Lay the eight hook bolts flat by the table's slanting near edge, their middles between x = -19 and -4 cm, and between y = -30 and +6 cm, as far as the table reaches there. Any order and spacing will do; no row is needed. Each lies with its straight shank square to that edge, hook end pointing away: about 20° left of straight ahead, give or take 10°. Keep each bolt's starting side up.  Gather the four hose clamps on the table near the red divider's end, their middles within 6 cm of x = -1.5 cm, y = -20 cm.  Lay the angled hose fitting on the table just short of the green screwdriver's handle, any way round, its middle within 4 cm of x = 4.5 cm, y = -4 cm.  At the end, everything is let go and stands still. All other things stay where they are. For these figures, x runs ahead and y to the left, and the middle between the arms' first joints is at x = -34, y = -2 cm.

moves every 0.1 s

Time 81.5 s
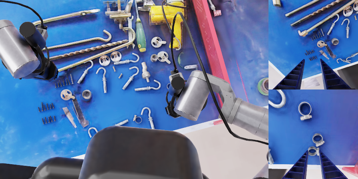C581 R542788275500600500595500531028e592694248 L432751297500600500599500483040e385680256

R501485499500500500472
R500474501
R500467502
R499478502
R499493501e501501498
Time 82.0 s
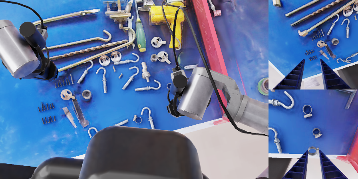C581 R542778275500600500595500531028e594690249 L432751297500600500599500483040e385680256

Re499504497
hold
hold
hold
R502500513
R503499525
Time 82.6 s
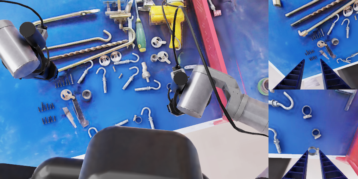C581 R543778277500600500595500532028e594691249 L432751297500600500599500483040e385680256

R504501534
R504503534
R504502521
R503506516
R501511516
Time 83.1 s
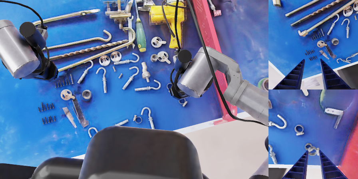C581 R544780290500600500595500532028e590690253 L432751297500600500599500483040e385680256

R502511517
R502506509
R502508503
R500511501
R501511501
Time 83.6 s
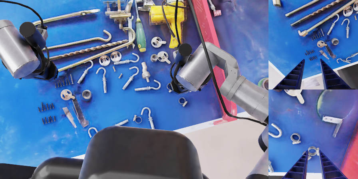C581 R545784294500600500595500532028e587692255 L432751297500600500599500483040e385680256

R502509500
R502508500
R501507500
R501507500
R501507500
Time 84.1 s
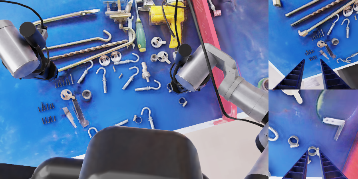C581 R545788294500600500595500532028e586693255 L432751297500600500599500483040e385680256

R501506500
R501504500
R501502500
hold
hold
R501501500500500500514
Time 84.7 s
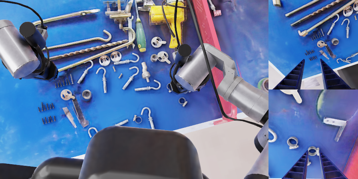C581 R545789294500600500595500532029e585693255 L432751297500600500599500483040e385680256

R501501500500500500511
R501500500500500500509
hold
R500487500499498500500
R499474500499497500500
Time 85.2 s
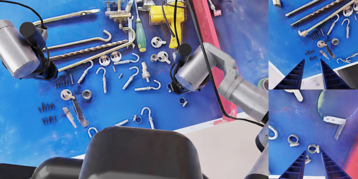C581 R545786293500600499594500533038e585693255 L432751297500600500599500483040e385680256

R488474505501495500500
R480483505501494500500
R479489503500495500500
R490495501
R491499501500498500500
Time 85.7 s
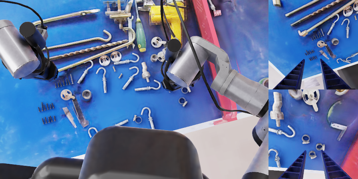C581 R538779295500600500592500540038e583690259 L432751297500600500599500483040e385680256

R491500501500497500500
R490500502500497500500
R493500502
R494500502500498500500
R495500502
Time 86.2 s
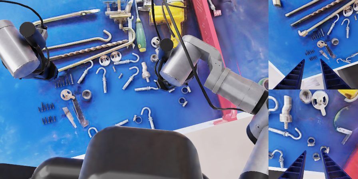C581 R533779296500600500590500544038e580691261 L432751297500600500599500483040e385680256

R495501502500499499500
R495501502500498499500
R496500501
hold
hold
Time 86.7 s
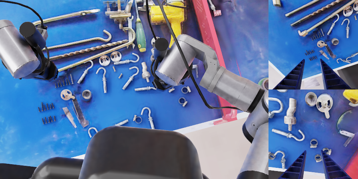C581 R531779296500600500589500546038e577691262 L432751297500600500599500483040e385680256

hold
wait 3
R500511501
R500521501
R500522498500501500500
R501519498
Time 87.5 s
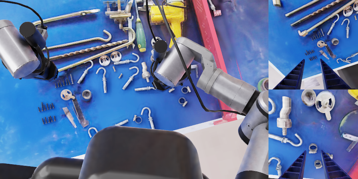C581 R531786297501600500589499545038e575694261 L432751297500600500599500483040e385680256

R500513498499501501500
R500509498
R499505499500501501461
R499503499500501500461
R499501499500500500475
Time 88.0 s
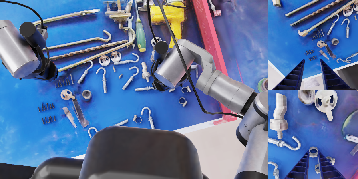C581 R532789297500600500590500544022e575695261 L432751297500600500599500483040e385680256

R499500499500500500478
R499493499500500500478
R499485499500500500478
R499473501
R498466501
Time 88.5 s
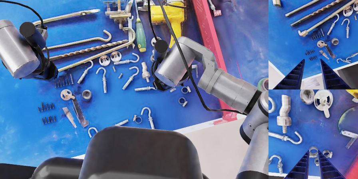C581 R532782296501600500590499543022e576693261 L432751297500600500599500483040e385680256

R498478502
R498493501
hold
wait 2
R506501505
R513504511
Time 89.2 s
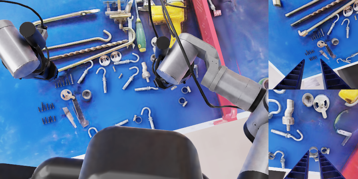C581 R533779298500600500590500544022e578691262 L432751297500600500599500483040e385680256

R514511512
R509515508
R505515504
R503509501
R501507500
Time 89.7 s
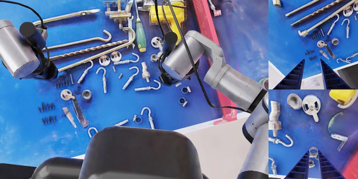C581 R537784301500600500590500544022e577692262 L432751297500600500599500483040e385680256

R500509500
R501510500
R501508500
R501507500
R500507499
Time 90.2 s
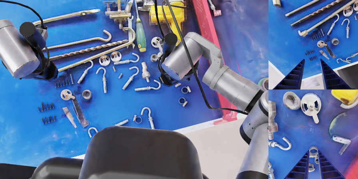C581 R537787301500600500590500544022e576693261 L432751297500600500599500483040e385680256

R500507499
R500506500
R501504500
R500502500
hold
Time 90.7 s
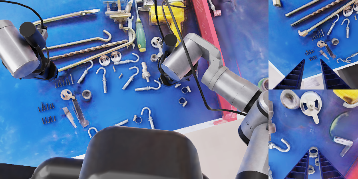C581 R537789301500600500590500544022e576694261 L432751297500600500599500483040e385680256

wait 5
R500500500500500501514
R500500500500500501511
R501499499500500500509
hold
R500487500500498500500
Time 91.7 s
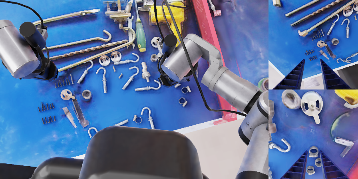C581 R537788301500600500589500545032e576693261 L432751297500600500599500483040e385680256

R500475500499495500500
R491470496500489501494
R484473490501483501493
R478482483500481500500
R475489480500481500500
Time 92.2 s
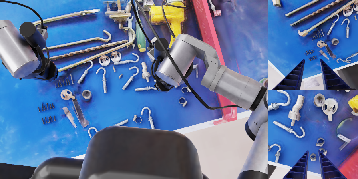C581 R530777296500600500576500565026e578690263 L432751297500600500599500483040e385680256

R473495478500480500500
R474498478500480500500
R473500478500481500500
R474501479500481500500e484509501
R474501479500481500500e483509500
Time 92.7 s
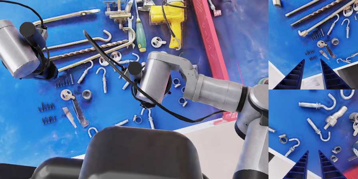C581 R516777286500600500549500587026e571692265 L432751297500600500599500483040e385680256

R474502477499482500500
R474502477500481500500
R474501479500481500500
R474501478500481500500
R475501479500481500500
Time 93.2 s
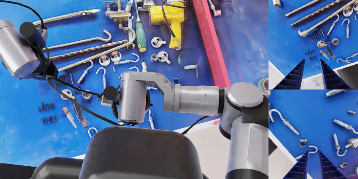C581 R502778275499600500517500599026e561695266 L432751297500600500599500483040e385680256

R476502480500481500500
R479501483501482500500
R488501490500489499500
R490500491500490499500
R490501491500488500500
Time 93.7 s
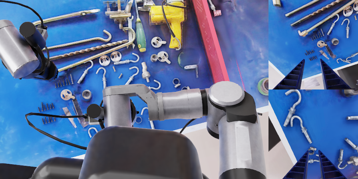C581 R493779268500600500491500600026e553695267 L432751297500600500599500483040e385680256

R490501491500488500500
R492500494500489500500e490494505
R493500495500490500500e491494505
R495500496501491500500
R495500496500492500500
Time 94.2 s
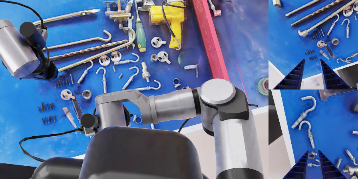C581 R489779265500600500472500596026e548694268 L432751297500600500599500483040e385680256

R497500498500495500500
R497500498500494500500
R497500497500490500500
R496500496500489500500
R497500496500492500500
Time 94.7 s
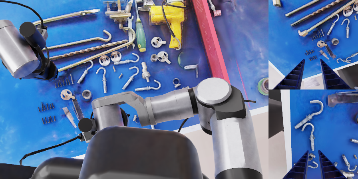C581 R488779264500600500458500591026e547693268 L432751297500600500599500483040e385680256

R498499497500497500500
hold
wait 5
R500510499
R500521499
R502523499
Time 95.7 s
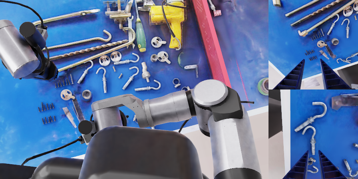C581 R487784263500600500457500590026e546694267 L432751297500600500599500483040e385680256

R502519500
R501514500
R501510500
R500505500500500500473
R500502501500500500473
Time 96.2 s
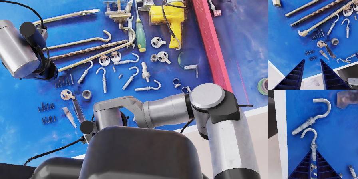C581 R488789263500600500457500590011e545696266 L432751297500600500599500483040e385680256

R500501501500500500487
R500501501500500500491
R500493501500500500491
R500485501500500500491
R499474501
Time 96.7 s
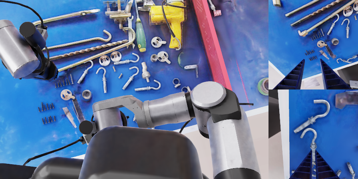C581 R488785263500600500457500590009e545695267 L432751297500600500599500483040e385680256

R499467501
R498479502e504496503
R498493502e502502499
hold
hold
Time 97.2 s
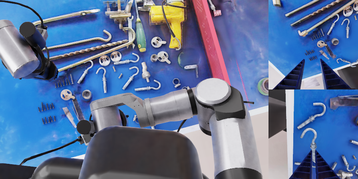C581 R487778263500600500457500590009e547693268 L432751297500600500599500483040e385680256

hold
R507500502500508500491
R515499502500516500491
R519499503500519500491
R519499502500519500491
R519499502500519500491
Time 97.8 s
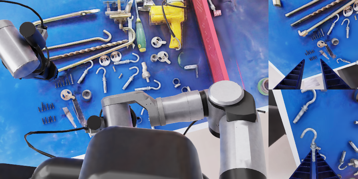C581 R495777264500600500485500599009e554695267 L432751297500600500599500483040e385680256

R519499502500518500491
R519499503500518500491
R520499502500519501491
R520499502500519501491e521496498
R520499502500519500491e519495499
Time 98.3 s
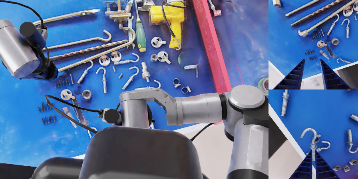C581 R506777265500600500520500598009e565695264 L432751297500600500599500483040e385680256

R519499503500518500491
R519499502499518500491
R519500502499519500491
R520501501500519500491
R520503501500519500491
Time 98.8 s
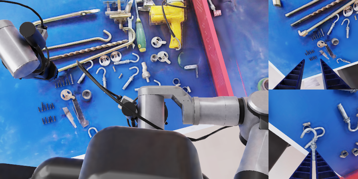C581 R516777266500600500552500586009e575695260 L432751297500600500599500483040e385680256

R519504502500519500491
R516505503500519501491
R514507502500519501491
R511508502500519500491
R509509501500519500491
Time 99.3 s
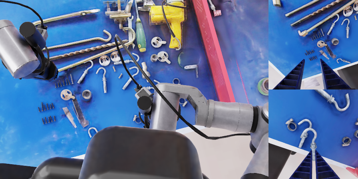C581 R523780266500600500578500563009e581697254 L432751297500600500599500483040e385680256

R507510502500519500491
R506510501500519500491
R504509501500519500491
R503509500500519500491
R501509501500513500491
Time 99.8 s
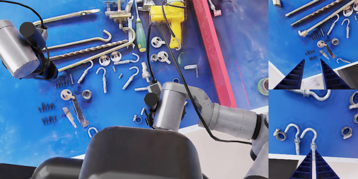C581 R526785266500600500594500534009e583700250 L432751297500600500599500483040e385680256

R499508500500506500491
R500507501500504500491
R500507500500503500491
R500507501500503500491
R499506500500503500491
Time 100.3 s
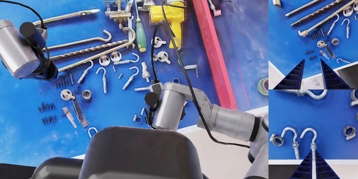C581 R526788267500600500596500528009e582701249 L432751297500600500599500483040e385680256

R500505500
R500503500
R500502500
hold
hold
R500501499500501500514
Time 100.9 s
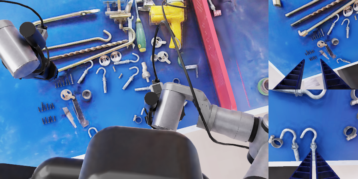C581 R526789267500600500596500527009e582702248 L432751297500600500599500483040e385680256

R500501499500501500511
R500500499500500500508
hold
R499487500500503500500
R498474500500506500500
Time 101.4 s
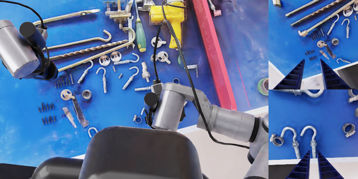C581 R526786266501600500597499523019e581702248 L432751297500600500599500483040e385680256

R485473503500512501527
R474479503500518501527
R468488502500519501516
R471495502500516500500
R481499502500511500500
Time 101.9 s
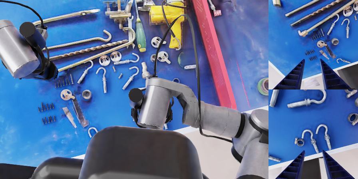C581 R513778267500600499600500495045e574704251 L432751297500600500599500483040e385680256

R486500502501510500500e490497509
R487501502500511500500e491496510
R487501501500509500500
R489501500500508500500
R494501500500504500500
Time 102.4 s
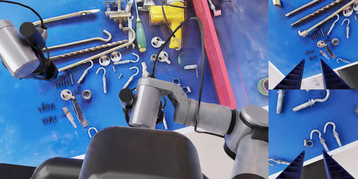C581 R507779268499600500598501479045e569704254 L432751297500600500599500483040e385680256

R496501501500505500500e497495507
R495501501500507499500e497494508
R496501501500506499500
R495501500500506500500
R495501500500506500500
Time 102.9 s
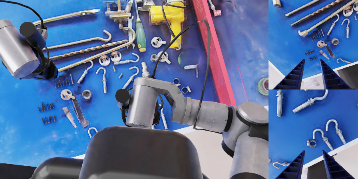C581 R504779268500600500595500468045e567704255 L432751297500600500599500483040e385680256

R494501500500506500500
R497500501500504500500e498496505
Re500495506
R502500501
hold
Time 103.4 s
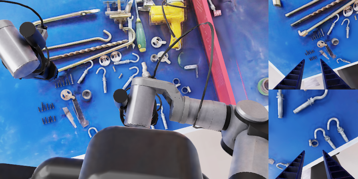C581 R503779268500600500593500464045e566703256 L432751297500600500599500483040e385680256

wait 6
R499511499
R499521498
R501523498
R501519499
R500513499
